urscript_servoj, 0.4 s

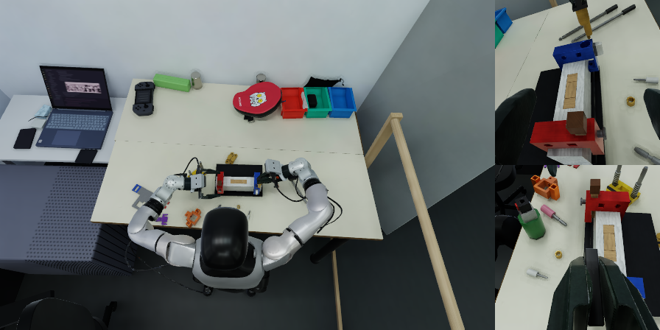R joints -89 -66 109 23 79 -17 71, 302 -94 167, -7 84 -55, 100 9 0, 9. L joints -34 65 -41 -2 -43 -11 -54, 286 67 150, 18 -93 -31, -95 -9 -29, 81. Camera -155 -40 1126, 48 0 -88, 3 -100 2
servoj([-1.5466, -1.1441, 1.9012, 0.3928, 1.3775, -0.2914, 1.2351]) # right
rq_move(227) # right
servoj([-0.5966, 1.1373, -0.7163, -0.0271, -0.7435, -0.1857, -0.9411]) # left
rq_move(4) # left

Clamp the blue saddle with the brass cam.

servoj([-1.5189, -1.1435, 1.8864, 0.3974, 1.4381, -0.2852, 1.2043]) # right
rq_move(255) # right
rq_move(0) # left
